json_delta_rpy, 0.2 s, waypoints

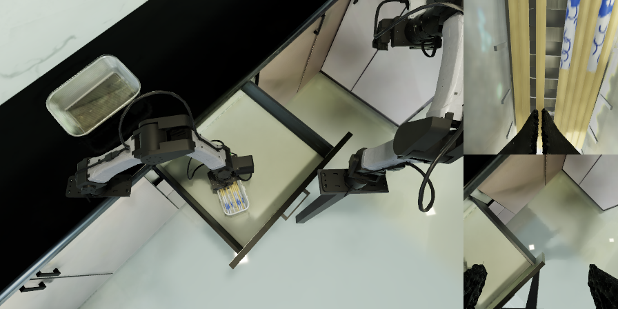R 277 -440 313, 45 2 -90, 0 -100 -3, 94. L 53 14 -165, 0 3 -100, 34 -94 -3, 6. Camera -242 -26 894, 36 1 -93, -2 -100 -1

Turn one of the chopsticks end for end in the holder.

{"right": {"position": {"x": 0.0, "y": 0.0, "z": 0.1}}, "left": {"position": {"x": -0.8, "y": -3.7, "z": 1.4}, "rotation": {"roll": -0.5, "pitch": 0.2, "yaw": 0.1}, "grip": 0.04}}
